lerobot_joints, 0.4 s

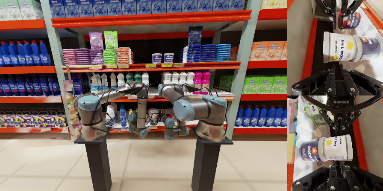R joints 99 -4 112 -278 -85 96, 552 -107 -239, 96 23 -18, 20 -8 98, 16. L joints 44 -8 104 -263 -75 -94, 604 23 -235, 85 -49 -21, -19 9 -98, 15. Camera -559 14 277, 97 4 -25, 4 -100 -2
{"right_j1.pos": 98.8, "right_j2.pos": -3.9, "right_j3.pos": 111.8, "right_j4.pos": -277.8, "right_j5.pos": -85.3, "right_j6.pos": 96.4, "right_grip.pos": 18, "left_j1.pos": 44.4, "left_j2.pos": -7.9, "left_j3.pos": 103.6, "left_j4.pos": -263.0, "left_j5.pos": -74.6, "left_j6.pos": -94.3, "left_grip.pos": 17}

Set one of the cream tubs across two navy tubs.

{"right_j1.pos": 97.5, "right_j2.pos": -4.5, "right_j3.pos": 110.9, "right_j4.pos": -276.6, "right_j5.pos": -84.1, "right_j6.pos": 96.2, "right_grip.pos": 17, "left_j1.pos": 44.9, "left_j2.pos": -8.3, "left_j3.pos": 101.7, "left_j4.pos": -261.0, "left_j5.pos": -75.1, "left_j6.pos": -94.2, "left_grip.pos": 18}
